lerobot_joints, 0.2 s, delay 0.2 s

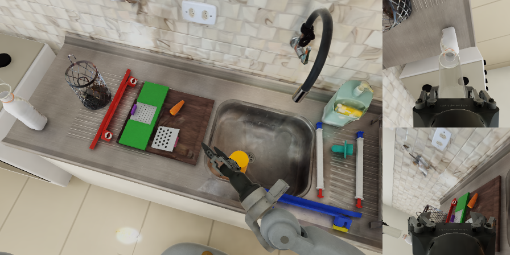R joints -18 49 -47 127 113 16 28, 444 120 304, 63 76 -17, 29 -43 -85, 84. L joints -98 -41 161 -59 -9 -36 66, 425 795 453, 13 48 -87, -96 26 1, 50. Camera 173 102 1025, 40 11 -91, 27 -96 0
{"right_j1.pos": -17.6, "right_j2.pos": 48.7, "right_j3.pos": -46.9, "right_j4.pos": 126.7, "right_j5.pos": 113.2, "right_j6.pos": 16.0, "right_j7.pos": 28.3, "right_grip.pos": 82, "left_j1.pos": -97.7, "left_j2.pos": -41.2, "left_j3.pos": 161.4, "left_j4.pos": -58.6, "left_j5.pos": -8.9, "left_j6.pos": -35.7, "left_j7.pos": 65.6, "left_grip.pos": 49}

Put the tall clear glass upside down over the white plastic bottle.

{"right_j1.pos": -17.6, "right_j2.pos": 48.7, "right_j3.pos": -46.9, "right_j4.pos": 126.7, "right_j5.pos": 113.2, "right_j6.pos": 16.0, "right_j7.pos": 28.3, "right_grip.pos": 83, "left_j1.pos": -95.6, "left_j2.pos": -34.7, "left_j3.pos": 154.7, "left_j4.pos": -56.1, "left_j5.pos": -5.3, "left_j6.pos": -37.1, "left_j7.pos": 68.7, "left_grip.pos": 9}
